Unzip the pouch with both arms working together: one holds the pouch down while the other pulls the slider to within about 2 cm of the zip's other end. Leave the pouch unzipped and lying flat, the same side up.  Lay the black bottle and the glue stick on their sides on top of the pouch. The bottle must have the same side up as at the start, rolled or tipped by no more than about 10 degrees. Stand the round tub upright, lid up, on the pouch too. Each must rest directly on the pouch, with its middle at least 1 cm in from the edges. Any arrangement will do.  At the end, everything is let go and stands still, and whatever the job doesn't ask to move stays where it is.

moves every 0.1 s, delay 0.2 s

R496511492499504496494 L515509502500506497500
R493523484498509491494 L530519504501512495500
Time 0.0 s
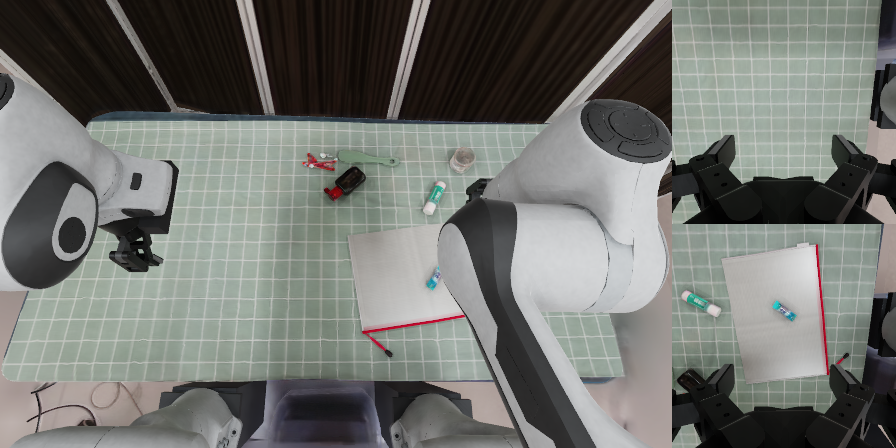C570 R558645295500600502499502400085e554561176 L432645299502600499499499400085e430560181

R488539473498514485485 L546530507500516492492
R486545469499517483489 L549533508499518492492
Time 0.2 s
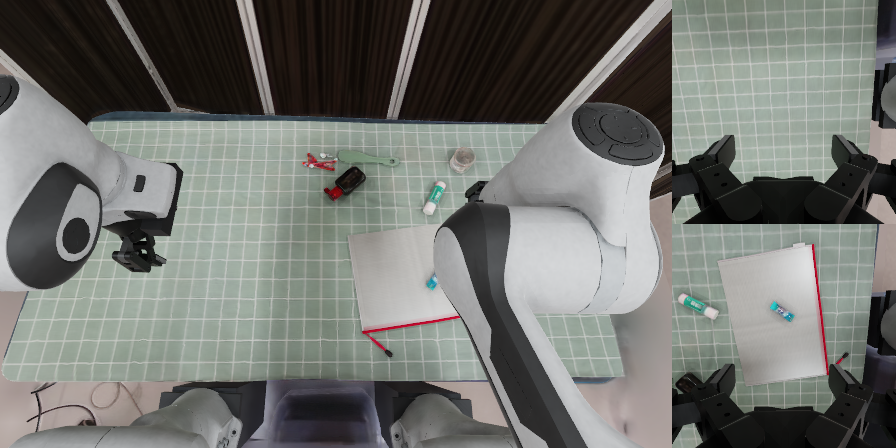C570 R557648293503600500495500400081e553561175 L436647299505600499492499400085e429560182

R486547466497517482481 L550532509498519491490
R485546468496517483490 L550531509498519491495
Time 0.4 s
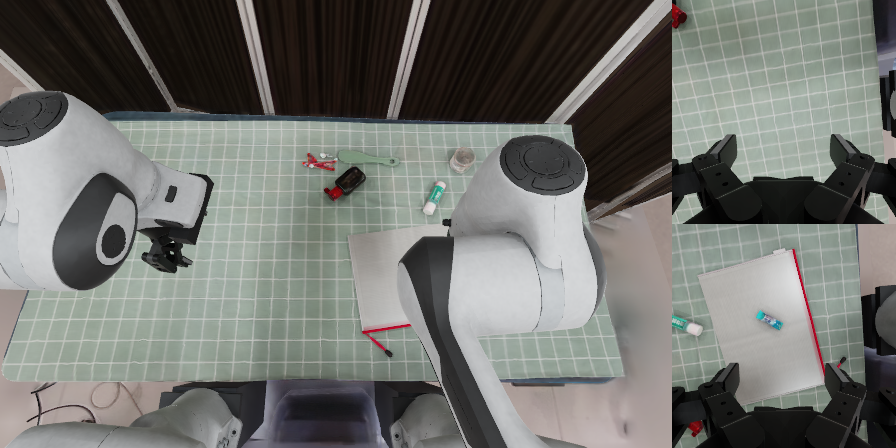C570 R553659285517598496480499402068e550562173 L448655300511599497476500403077e426557189

R484545470495518484481 L550530509497518491492
R483547470494518484490 L550530509496519492495
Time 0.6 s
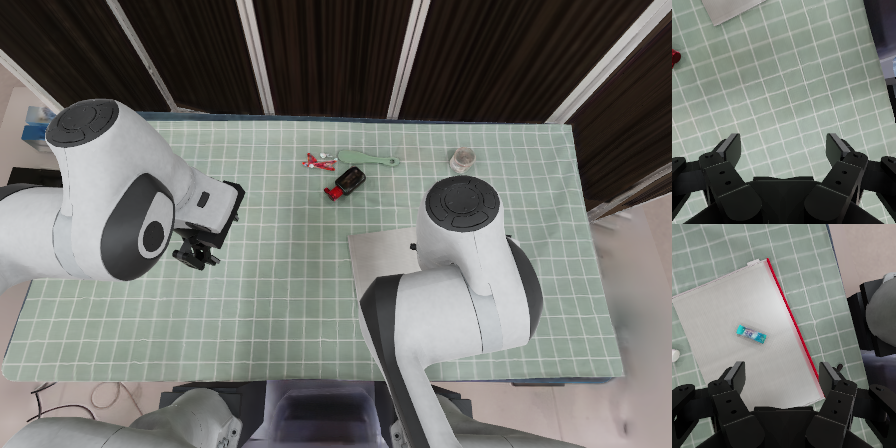C570 R550668278529595490467500405057e546562175 L459662301517598493462500408072e425555197

R484547470494516486484 L551531509495519493492
R484546472494515488492 L550531510495519493495
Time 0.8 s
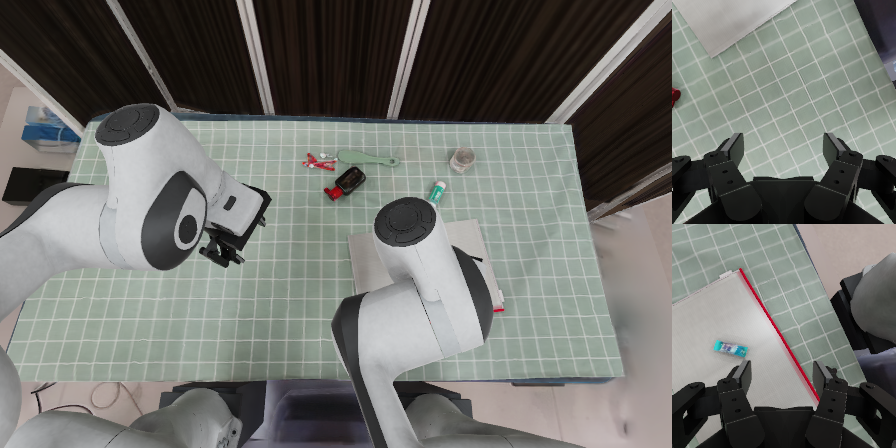C570 R548675273536592483458500409051e544560180 L467667302520597489452500412069e426553205

R485543475495512492490 L550531510495519493492
R486542477496509494500 L550531509494518493500
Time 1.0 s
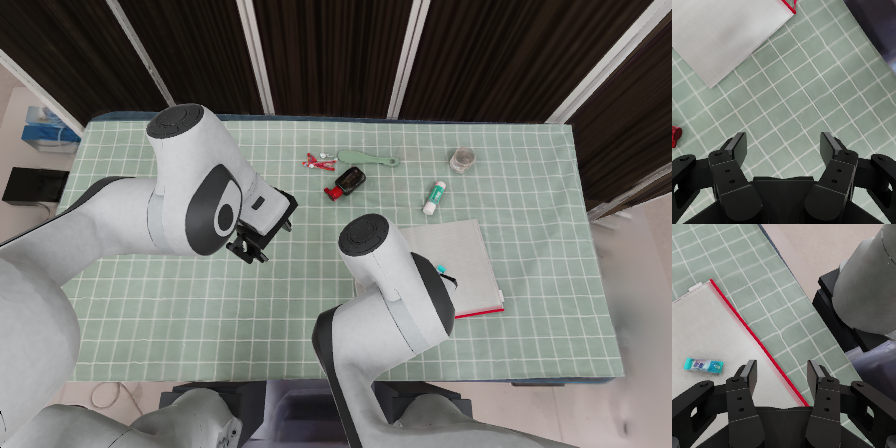C570 R544688264543586472445500417039e541556194 L480675303523595480437499423062e432553220

R488540479498507497500 L551530509494518493492
R489539479499505498500 L551530509493519494500
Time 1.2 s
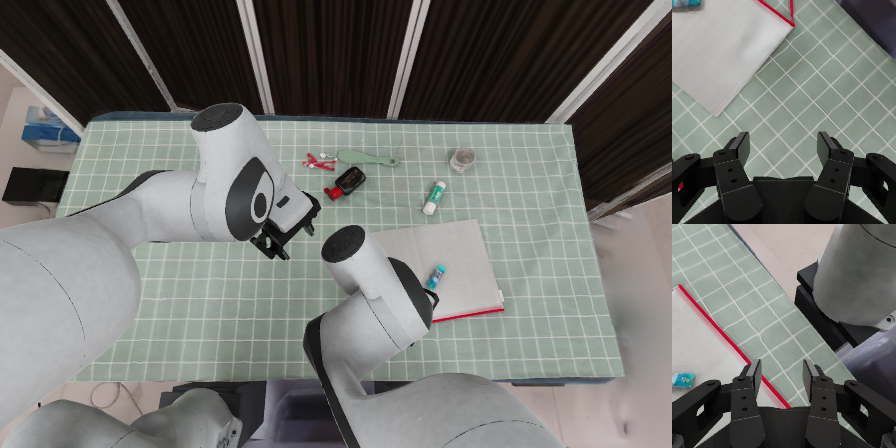C570 R540696259544583466439500421035e541554207 L490682305524593473426499432057e438554231

R491533484500504500500 L550530509492519495492
R493527487 L550530509492519495500
